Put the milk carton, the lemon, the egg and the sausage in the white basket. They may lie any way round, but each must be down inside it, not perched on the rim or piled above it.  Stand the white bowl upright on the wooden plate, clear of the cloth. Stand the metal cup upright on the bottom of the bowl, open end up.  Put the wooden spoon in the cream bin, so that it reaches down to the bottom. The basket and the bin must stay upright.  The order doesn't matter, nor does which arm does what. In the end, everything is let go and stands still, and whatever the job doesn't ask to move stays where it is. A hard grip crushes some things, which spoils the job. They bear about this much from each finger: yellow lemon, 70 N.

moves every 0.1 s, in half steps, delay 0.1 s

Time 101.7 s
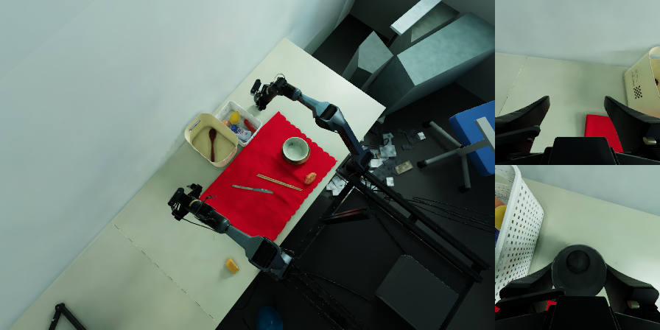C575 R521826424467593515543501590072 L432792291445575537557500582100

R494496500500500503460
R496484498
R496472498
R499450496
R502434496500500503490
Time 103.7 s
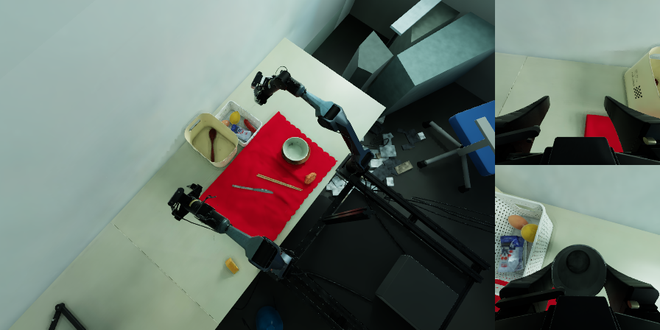C575 R520810424463591518543500590072 L432792291445575537557500582100

R505490482
R512476468499500498490
R518462454
R519454446502500499490
R524456442
R526462442503502500490
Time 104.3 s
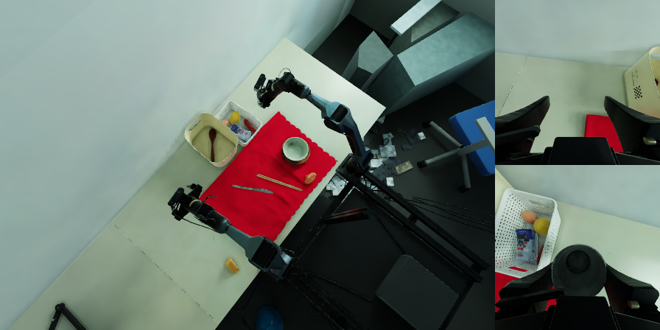C575 R524803415464592515544502590072 L432792291445575537557500582100

R532468445
R536472447504502499490
R537478446
R539482444503502497490
R540490443
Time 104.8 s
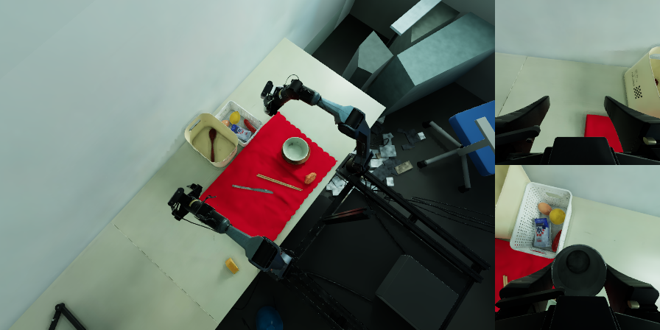C575 R532796401465593515545502589072 L432792291445575537557500582100

R539494442
R539500442
R539504442
R539510442504500499490
R539514442
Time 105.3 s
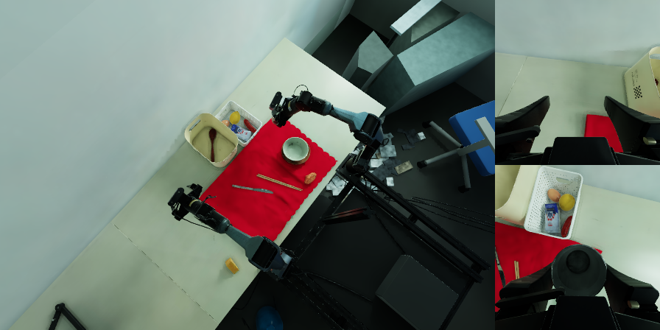C575 R541794387466593515546502589072 L432792291445575537557500582100

R539518442
R538520443
R536524444504498499490
R537528446
R539534447
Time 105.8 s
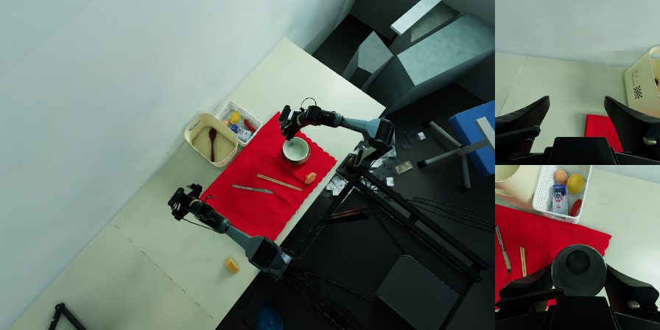C575 R551797373468593515546502589072 L432792291445575537557500582100

R540538449
R538542453504496502490
R538546456504496502490
R535554461504494502490
R529558469504496502490
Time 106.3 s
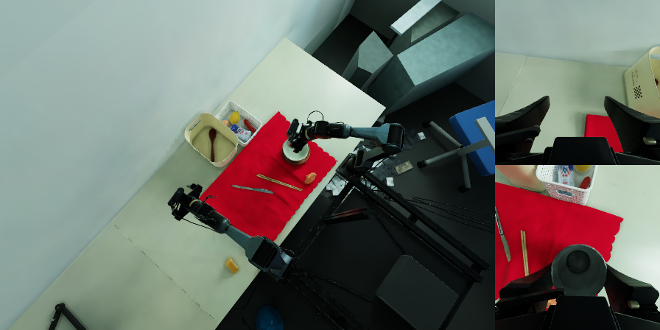C575 R560805361468594515545501589072 L432792291445575537557500582100

R518544481504496502490
R508540491
R502536496504496502490
R500538497
R500538500
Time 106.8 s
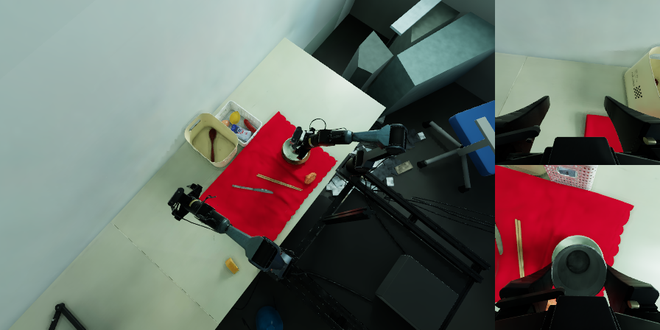C575 R564813357467593515544501590072 L432792291445575537557500582100

R500532500
R498530501
R498530501
R498532501
R500532503
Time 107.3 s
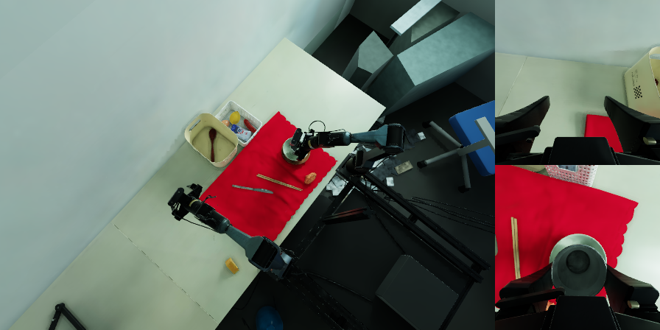C575 R564817356466593516544501590072 L432792291445575537557500582100

R500532503
R500528503
R498522501
R498516501
R500514503
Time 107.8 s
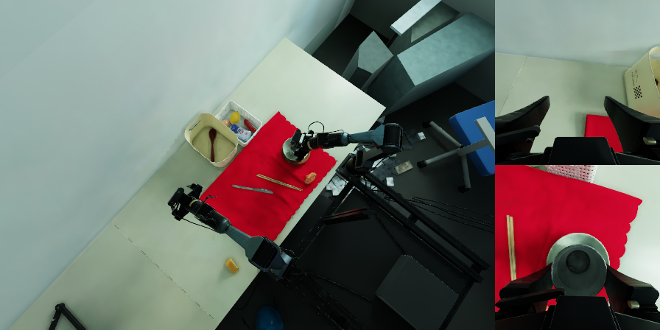C575 R564820356466593516544501590072 L432792291445575537557500582100

R501514502
R501514502
R500512500
R500508500
hold
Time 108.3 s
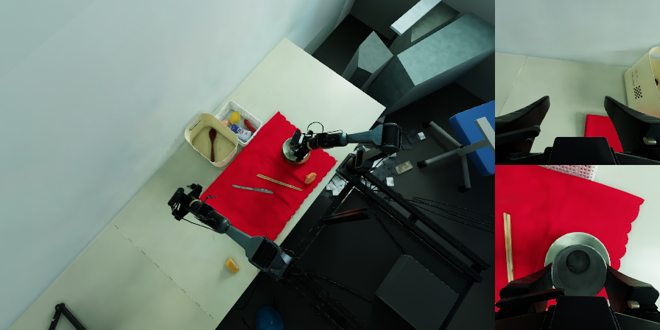C575 R564821357467593516543500590072 L432792291445575537557500582100

hold
hold
hold
R503502500500500500524
R503502500500500500524
R503502500500500500519
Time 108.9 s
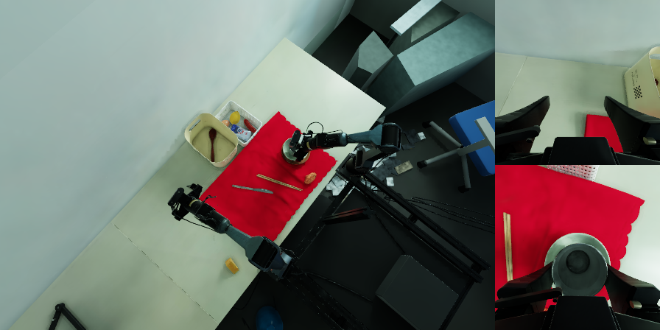C575 R564822357466593516543500590084 L432792291445575537557500582100

hold
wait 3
R500480500
R500462500
R500434500
R500412497
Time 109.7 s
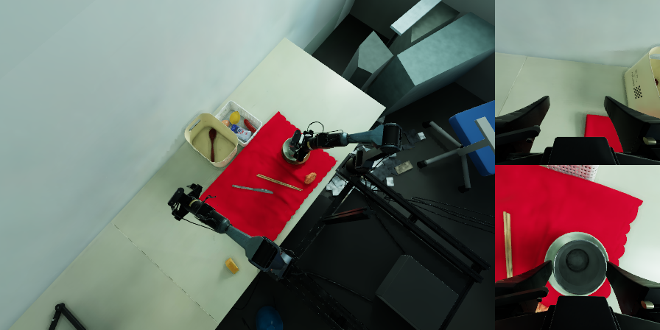C575 R564820357467593517542499591094 L432792291445575537557500582100

R509398495
R519392491
R536406484
R551420479
R549450480
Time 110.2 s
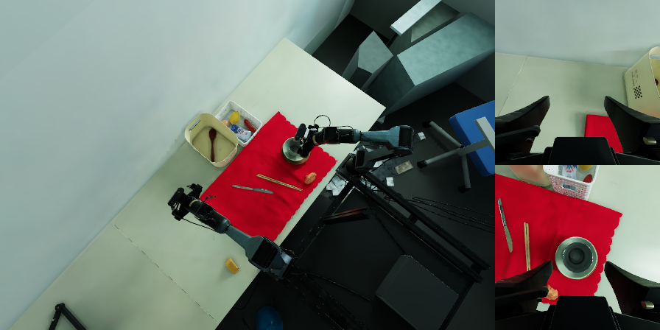C575 R567801356466592517543499590094 L432792291445575537557500582100

R538472485
R526486487
R523494487
R525496489
R525496489
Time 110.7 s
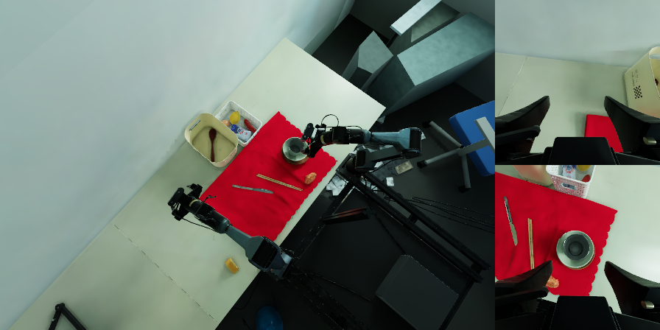C575 R573796354466592517543499590094 L432792291445575537557500582100

R523496490
R518496490
R513498491
R509498492
R508498493
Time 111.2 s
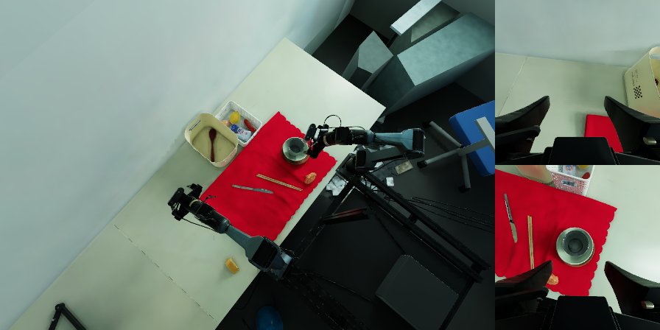C575 R575796354466592517543499590094 L432792291445575537557500582100

R508496493
R508496493
R506498495
R503498497
hold
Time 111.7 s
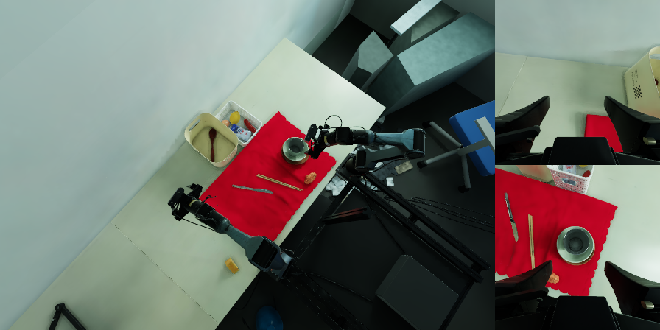C575 R576796353466593517543499590094 L432792291445575537557500582100

hold
hold
hold
hold
hold
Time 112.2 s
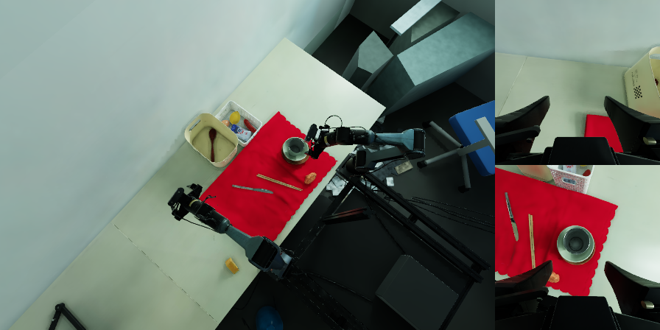C575 R576796353466593516543500590094 L432792291445575537557500582100

hold
hold
hold
hold
hold
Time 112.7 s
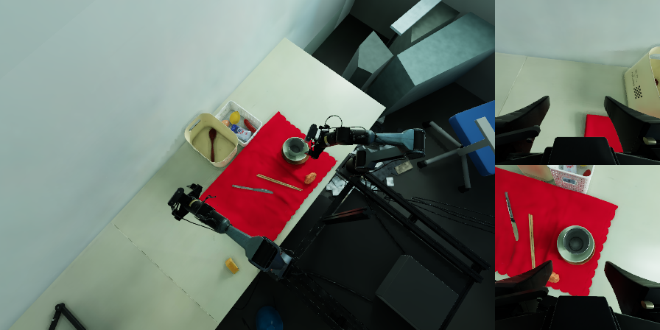C575 R576796353466593516543500590094 L432792291445575537557500582100

hold
hold
hold
hold
hold
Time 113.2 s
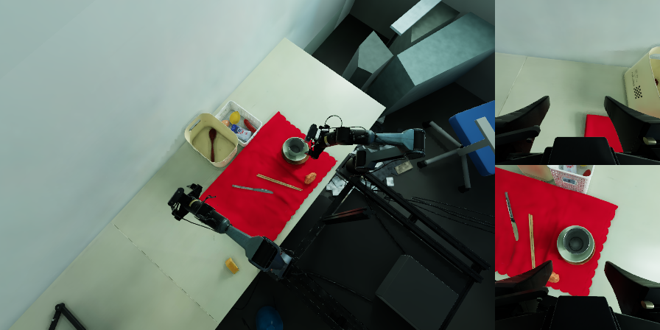C575 R576796353466593516543500590094 L432792291445575537557500582100

done
